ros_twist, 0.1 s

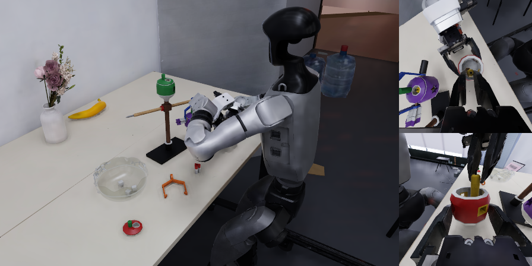R 220 -35 68, -11 96 -25, 98 15 14, 60. L 218 -13 120, -7 -67 -74, -91 34 -23, 12. Camera -264 889 718, 46 -72 -52, -84 -54 0

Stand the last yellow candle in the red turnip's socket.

right_twist: {linear: {x: 0.000, y: 0.000, z: 0.000}, angular: {x: 0.00, y: 0.00, z: 0.00}}
right_gripper: {position: 0.045}
left_twist: {linear: {x: 0.000, y: 0.000, z: 0.000}, angular: {x: -0.06, y: 0.02, z: -0.03}}
left_gripper: {position: 0.000}
